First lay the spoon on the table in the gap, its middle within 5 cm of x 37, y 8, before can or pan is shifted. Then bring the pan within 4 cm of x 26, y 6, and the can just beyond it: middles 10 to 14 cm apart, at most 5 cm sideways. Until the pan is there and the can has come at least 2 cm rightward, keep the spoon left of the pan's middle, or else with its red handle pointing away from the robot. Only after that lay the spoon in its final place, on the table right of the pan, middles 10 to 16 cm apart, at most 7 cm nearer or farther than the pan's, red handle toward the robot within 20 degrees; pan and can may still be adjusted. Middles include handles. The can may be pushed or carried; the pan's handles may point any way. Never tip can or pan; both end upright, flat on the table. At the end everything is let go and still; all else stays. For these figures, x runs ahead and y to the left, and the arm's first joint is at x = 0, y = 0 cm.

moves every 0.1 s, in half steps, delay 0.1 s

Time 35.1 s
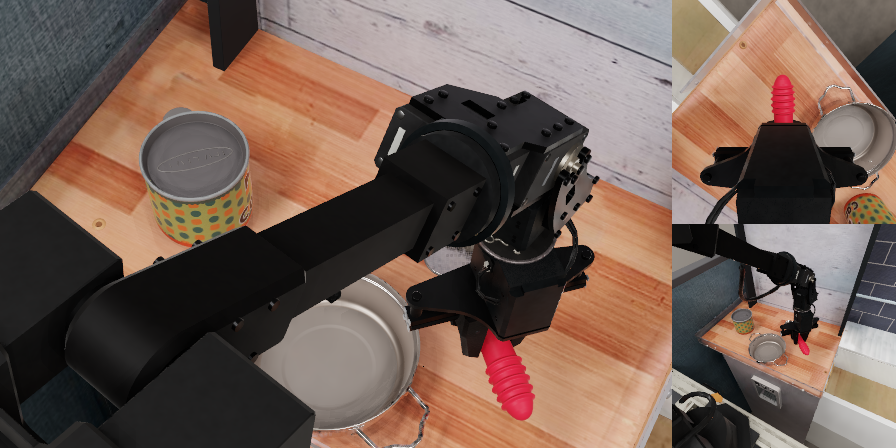C558 R524644320498600498597502523017

R511512477502540500490
R511512475502542500490
R513514473502544500490
R511516473502542500490
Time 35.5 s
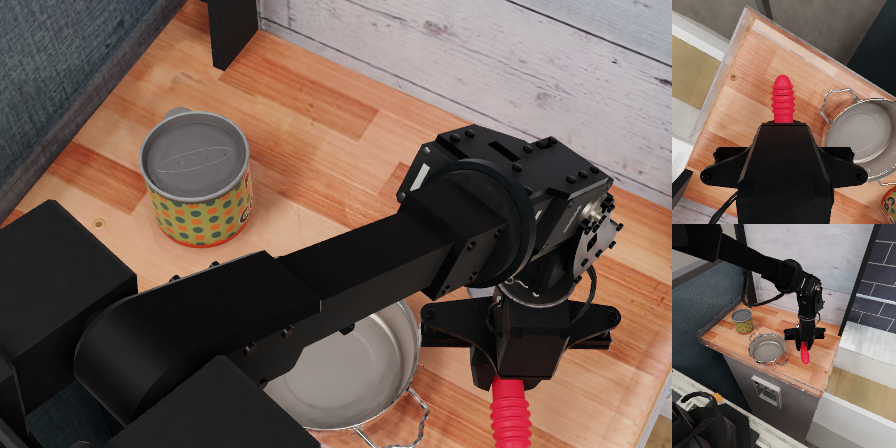C558 R527646315499600498600501495017

R511516475500542500490
R509516480500542500490
R505518486502542500490
R504522490502542500490
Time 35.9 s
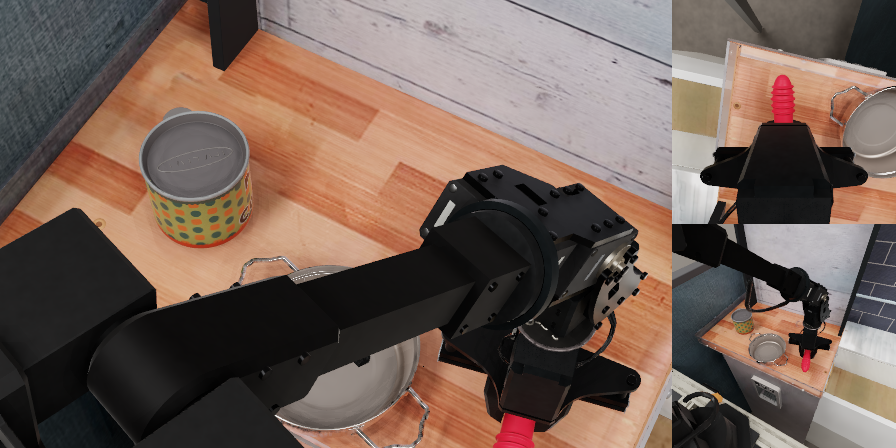C558 R529648311499600499594500467017

R502524496500540500490
R498528498500538500490
R498522498500524502490
R498520498500510502490
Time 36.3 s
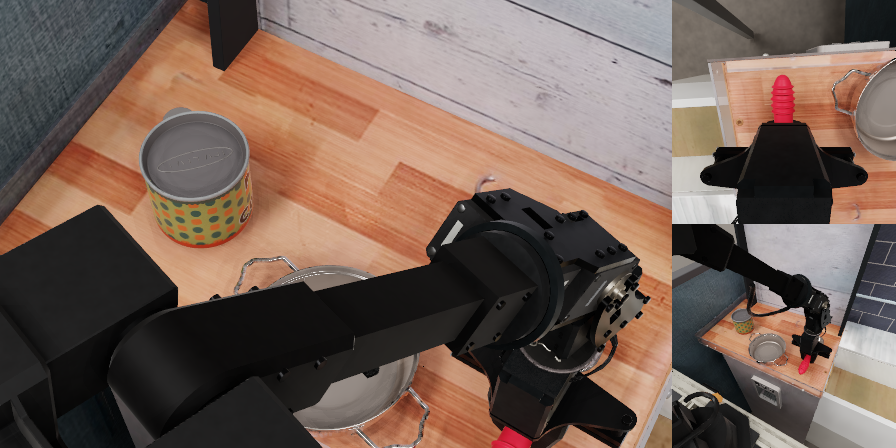C558 R530651310501600500583499445017

R498520500
R496522502
R496522500
R496522500
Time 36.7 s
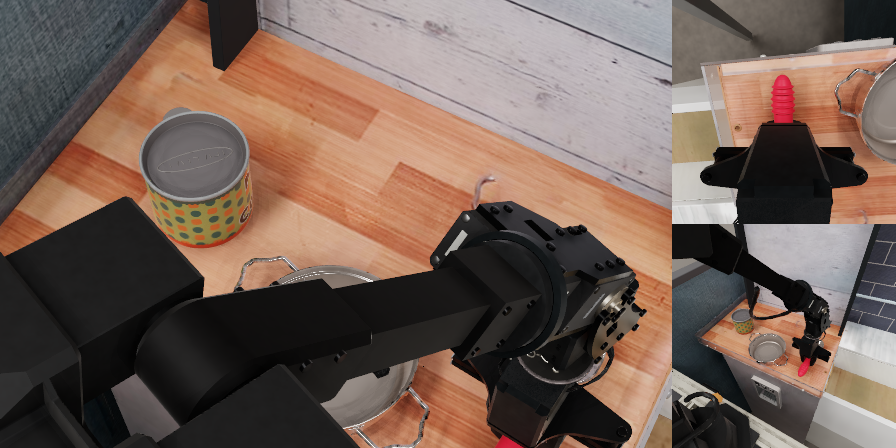C558 R530653310500600500582500442017

R496518500
R496512500500502502519
R496510502502502500519
R496508502502502500516
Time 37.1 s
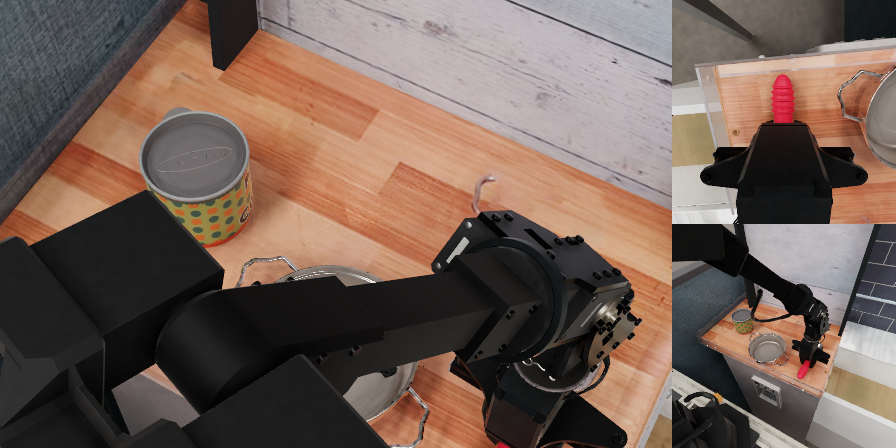C558 R530656310500600499582500442026

R496508500
R496506500
R496506500
R498504500
